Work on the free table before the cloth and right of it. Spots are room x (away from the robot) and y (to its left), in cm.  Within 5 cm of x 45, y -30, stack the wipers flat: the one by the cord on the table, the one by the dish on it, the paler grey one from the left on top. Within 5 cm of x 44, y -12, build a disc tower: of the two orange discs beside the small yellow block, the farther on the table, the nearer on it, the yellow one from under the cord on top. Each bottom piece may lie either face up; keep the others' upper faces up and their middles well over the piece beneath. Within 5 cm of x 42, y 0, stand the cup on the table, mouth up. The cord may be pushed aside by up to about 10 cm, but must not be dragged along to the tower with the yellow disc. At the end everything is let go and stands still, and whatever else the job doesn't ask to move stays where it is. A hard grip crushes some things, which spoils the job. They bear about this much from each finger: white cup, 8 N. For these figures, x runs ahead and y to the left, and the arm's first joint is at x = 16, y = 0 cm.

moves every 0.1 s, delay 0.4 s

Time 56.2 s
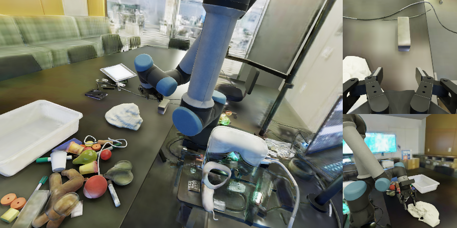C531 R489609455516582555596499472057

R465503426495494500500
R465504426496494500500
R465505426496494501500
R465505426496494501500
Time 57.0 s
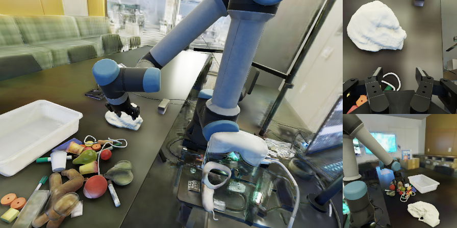C531 R465609402509586550599499483057

R466505425496495500500
R466505426496494500500
R467505426496494500500
R467505426496494500500
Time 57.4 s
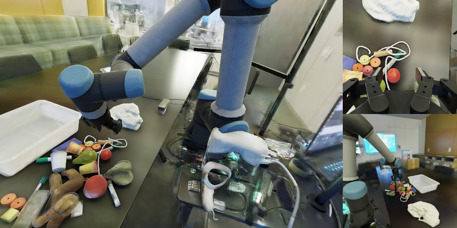C531 R452610375505589546600499491057

R467506425496495500500
R467506425496494500500
R467507427495493500500
R468508429494492501500
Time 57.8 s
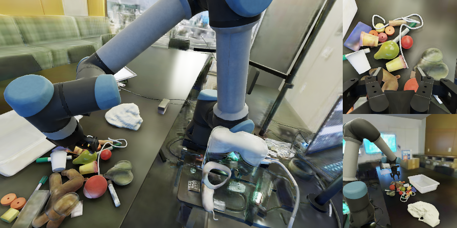C531 R440611349502591542600499498057

R471516439496494500500
R474523446499497500500
R478533458
R480537464
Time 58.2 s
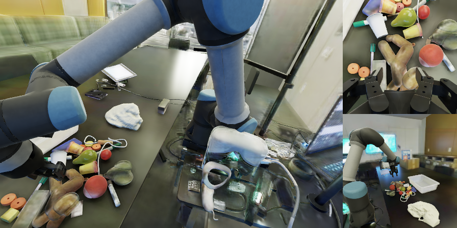C531 R428612322498593536600500505057

R486532477
R491523484
R498512493
R500507496
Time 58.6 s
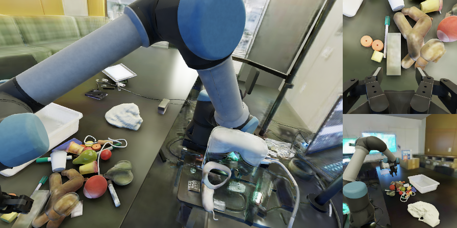C531 R418620304497594534600500509057

R502503498
R502503498
R502503498
R501502499
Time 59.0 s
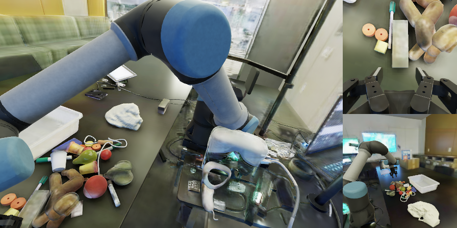C531 R415627299497594534600500509057

hold
hold
hold
R500508501
R500514503
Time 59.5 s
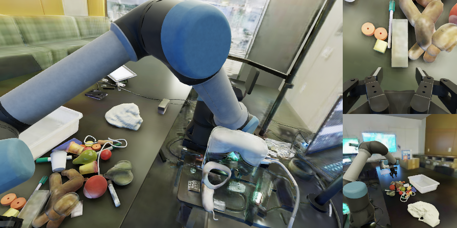C531 R415628299497594534600500509057

R500528507
R500537511
R499538513
R499531513
R499519510
R500512507
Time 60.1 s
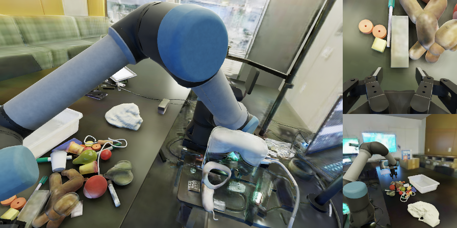C531 R415634299497594534600500509057

R500505504500500500460
R500502504500500499460
R500501504500500499460
R500500504500500499460
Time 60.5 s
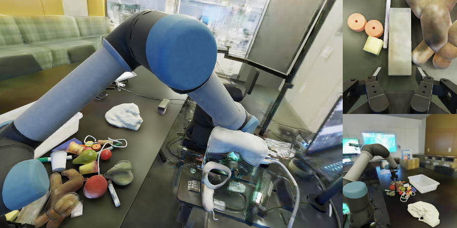C531 R415644302497594534600500509057

R499500503500501500460
R500500502500501500460
R500500502500500500460
R500500502
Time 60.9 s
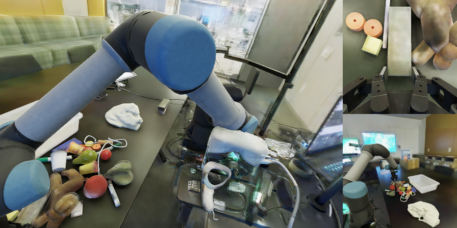C531 R415645303497594534600500509040

R500500502
hold
hold
hold
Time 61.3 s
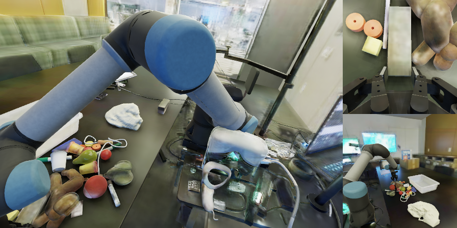C531 R415645303497594534600500509040

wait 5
R501493501
R501486500
R502467498
R502452496
R506437500
R508432505
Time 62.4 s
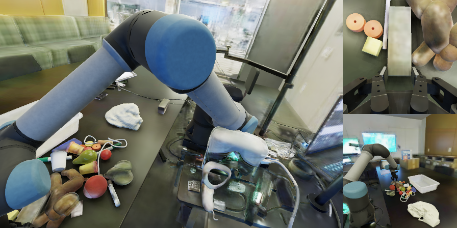C531 R415644303497594534600500510040

R517441524500502501490
R523453540500504501490
R531474560500505500490
R532484568500505500490
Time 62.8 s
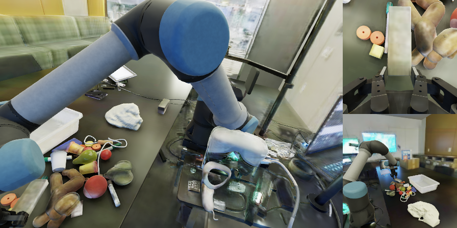C531 R417628303498594534600499509040

R534492574500505501490
R533492574500505501490
R533493573499505501490
R533493573499505501490
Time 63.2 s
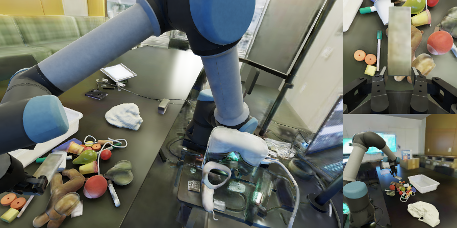C531 R426614319499594535600499505040

R534493573500505501490
R534493574500505501490
R533494574500504500490
R533494574500504501490
